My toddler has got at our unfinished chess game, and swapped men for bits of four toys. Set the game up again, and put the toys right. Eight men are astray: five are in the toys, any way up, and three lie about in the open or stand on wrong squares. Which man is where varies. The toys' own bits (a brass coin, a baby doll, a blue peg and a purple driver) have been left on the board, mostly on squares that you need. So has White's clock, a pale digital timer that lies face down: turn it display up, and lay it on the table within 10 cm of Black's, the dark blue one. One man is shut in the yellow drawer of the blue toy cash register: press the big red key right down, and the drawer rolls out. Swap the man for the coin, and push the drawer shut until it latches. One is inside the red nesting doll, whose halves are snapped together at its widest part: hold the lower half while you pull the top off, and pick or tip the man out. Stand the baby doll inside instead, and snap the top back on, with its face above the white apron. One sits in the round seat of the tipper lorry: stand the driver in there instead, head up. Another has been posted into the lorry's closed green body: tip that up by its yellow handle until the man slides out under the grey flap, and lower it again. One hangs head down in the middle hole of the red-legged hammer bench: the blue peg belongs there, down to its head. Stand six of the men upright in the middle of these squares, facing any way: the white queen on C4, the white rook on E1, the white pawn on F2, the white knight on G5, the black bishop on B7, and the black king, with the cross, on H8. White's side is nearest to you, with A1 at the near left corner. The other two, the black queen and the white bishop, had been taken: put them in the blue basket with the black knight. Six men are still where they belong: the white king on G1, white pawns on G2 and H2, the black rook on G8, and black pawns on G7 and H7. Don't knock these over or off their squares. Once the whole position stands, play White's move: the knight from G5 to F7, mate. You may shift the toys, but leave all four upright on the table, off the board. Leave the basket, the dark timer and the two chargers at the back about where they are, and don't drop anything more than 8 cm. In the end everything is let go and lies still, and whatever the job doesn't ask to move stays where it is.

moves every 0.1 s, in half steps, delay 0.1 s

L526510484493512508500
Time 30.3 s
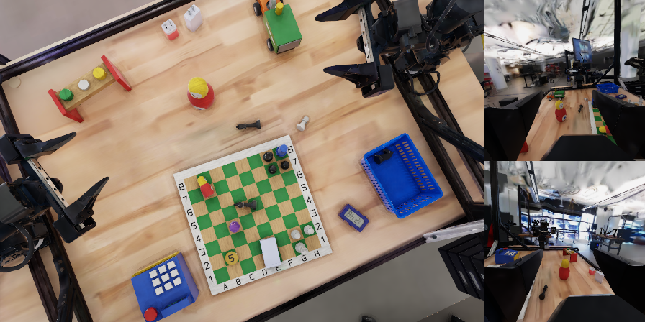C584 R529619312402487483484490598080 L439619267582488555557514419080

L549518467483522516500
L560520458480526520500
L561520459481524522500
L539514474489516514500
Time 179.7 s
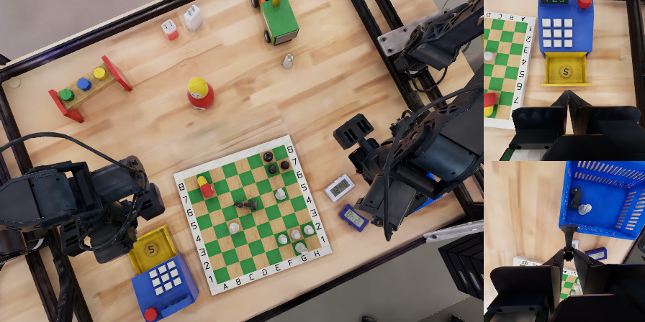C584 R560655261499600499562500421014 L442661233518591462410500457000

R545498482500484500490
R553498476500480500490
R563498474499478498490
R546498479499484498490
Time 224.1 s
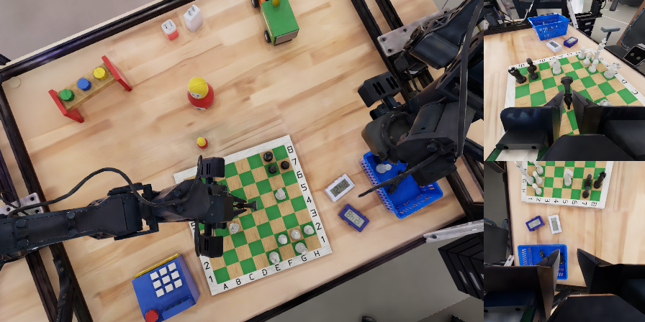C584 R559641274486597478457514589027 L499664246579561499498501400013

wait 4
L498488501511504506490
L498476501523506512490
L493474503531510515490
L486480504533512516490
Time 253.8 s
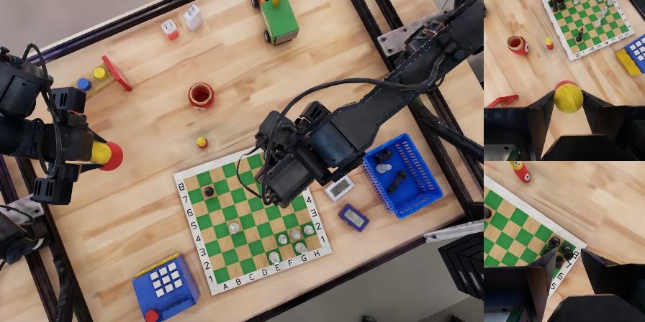C584 R518661275479597515561501580038 L433642271542591497491501400040

R476432504499488498500
R454434510500474496500
R433456513499468498500
R431480513499470498500
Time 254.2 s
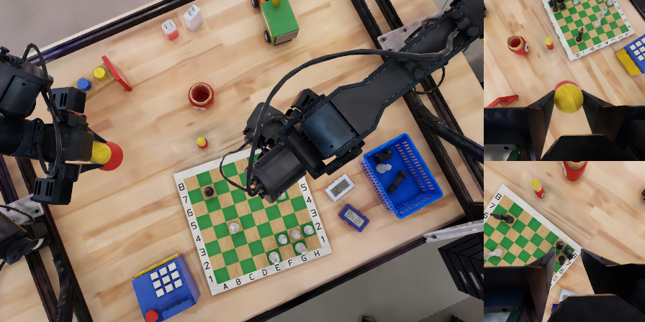C584 R510649277480597511549500587038 L433642271542591497491501400040

R433490513499476498500
R431490512500474500500
R429492512501470502500
R447496509501476502500
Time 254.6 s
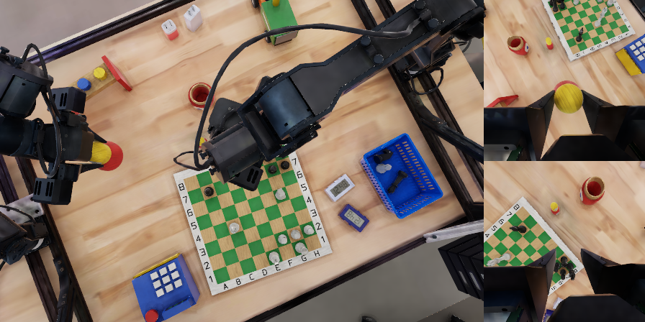C584 R496648279479598507532500595038 L433642271542591497491501400040

R449498508501474502500
R447500509501472502500
R457498506501476502500
R465502505501480502500
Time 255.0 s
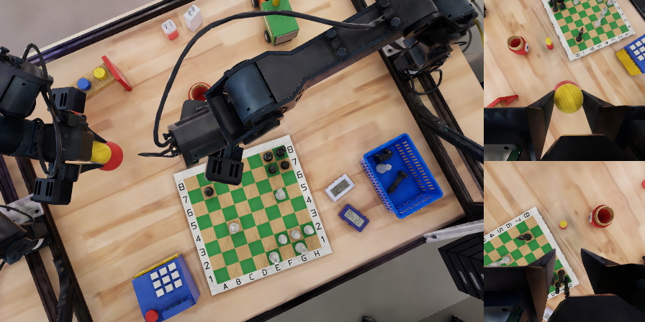C584 R486648281478597502514501599038 L433642271542591497491501400040

R470506502501480502500
R472506506501480502500
R476506504501484502500
R486502502501492502500
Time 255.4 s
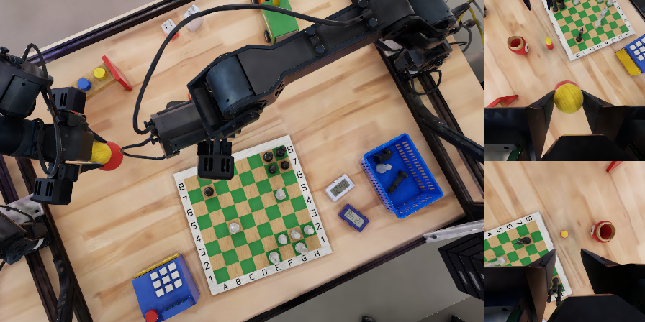C584 R481649282477597500502501600038 L433642271542591497491501400040

R491506500501490502500
R493508499501488502500
R492510501501488502500
R494508501501490502500
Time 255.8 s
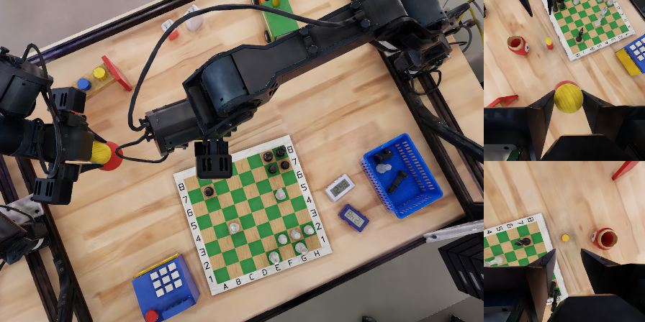C584 R479650282476597498494500600038 L433642271542591497491501400040

R494510501501490502500
R494510501501490502500
R494508501500490500500
R498504501
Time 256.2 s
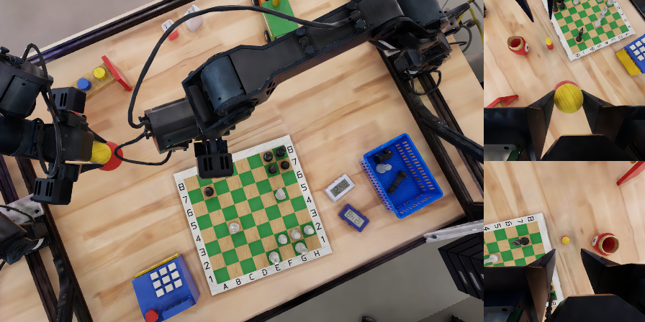C584 R478652282475597497488500599038 L433642271542591497491501400040

hold
hold
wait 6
R495524498
R487540495
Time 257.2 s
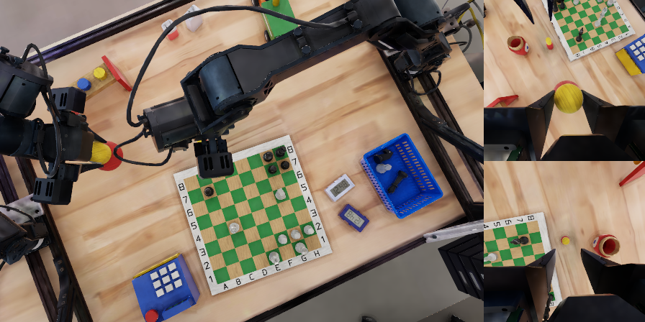C584 R478653282475597496486500599038 L433642271542591497491501400040

R487546495
R492532497
R493524499
R493522499
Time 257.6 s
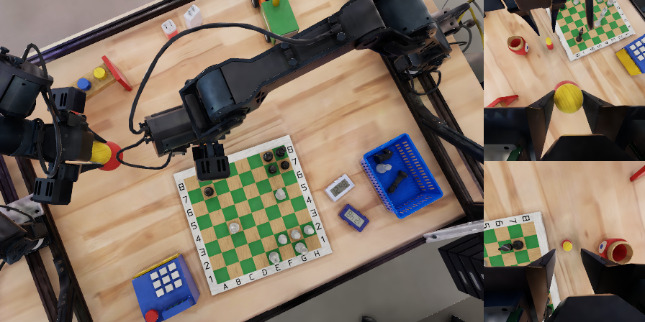C584 R476661281475597496486500599038 L433642271542591497491501400040

R494522501
R496518500
R496514500
R497512499
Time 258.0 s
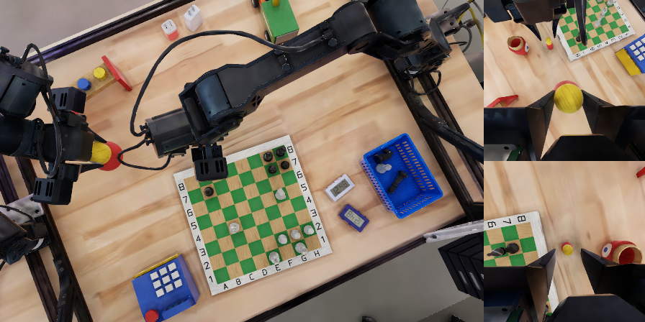C584 R475664281475597496487500599038 L433642271542591497491501400040

R497510499
R496510502
R497512499
R497508499
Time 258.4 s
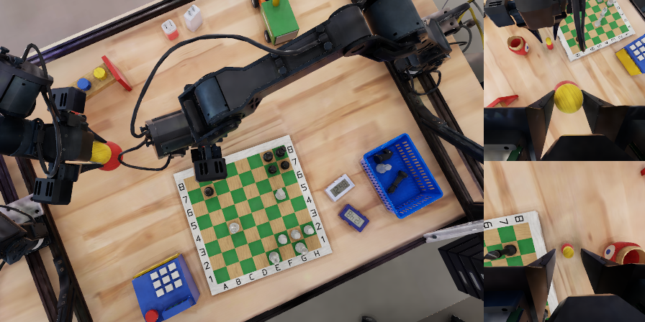C584 R474666281475597496487500599038 L433642271542591497491501400040

R498504501
hold
hold
hold
R500500500501500502469
